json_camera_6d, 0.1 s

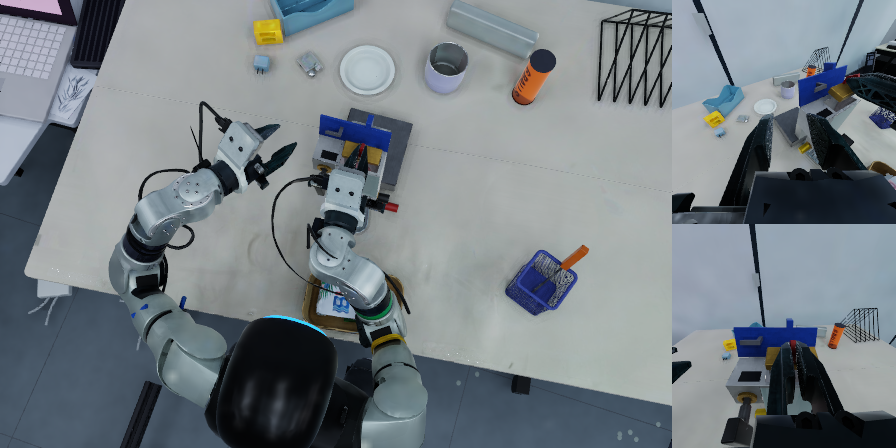R 37 -107 938, 27 -91 32, 96 26 -9, 5. L -82 -131 951, 70 -56 45, 69 69 -21, 35. Camera 1130, 0 -28 -96
{"right": {"position": [0.037, -0.107, 0.938], "rotation": [-0.001, -0.331, -0.944, 0.962, 0.256, -0.091], "gripper": 0.005}, "left": {"position": [-0.082, -0.131, 0.951], "rotation": [0.188, -0.457, -0.870, 0.692, 0.690, -0.213], "gripper": 0.035}}

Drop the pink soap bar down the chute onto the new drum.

{"right": {"position": [0.036, -0.107, 0.938], "rotation": [-0.003, -0.331, -0.944, 0.964, 0.250, -0.090], "gripper": 0.000}, "left": {"position": [-0.082, -0.131, 0.951], "rotation": [0.188, -0.457, -0.870, 0.691, 0.690, -0.213], "gripper": 0.035}}
